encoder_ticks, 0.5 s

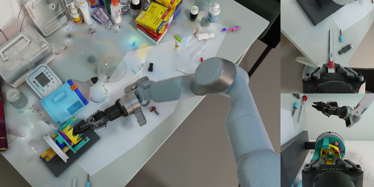R joints 1 63 -100 60 -33 26 62, 493 34 120, 12 99 -1, 2 0 100, 22. L joints -16 -18 95 -100 -89 41 26, 307 221 51, -13 -55 -83, -47 -70 54, 17. Camera 126 24 1280, 28 -21 -94, -59 -81 0
2057,2766,908,2732,1670,2346,2749,22,1866,1843,3131,911,1040,2512,2340,17

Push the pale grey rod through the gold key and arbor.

2057,2766,908,2732,1670,2346,2749,14,1897,1807,3132,931,1017,2480,2331,18
